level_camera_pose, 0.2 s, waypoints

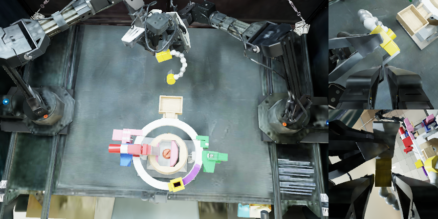R 6 731 393, -45 -20 -87, 39 84 -39, 26. L -36 757 412, 38 82 -42, -64 -10 -76, 2. Camera 1008, 0 96 27, 100 0 0
R502683348455480413539584461026 L491689353538582458436490424002

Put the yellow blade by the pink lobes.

R501683348455480413538584461000 L489690353538583458437490423000
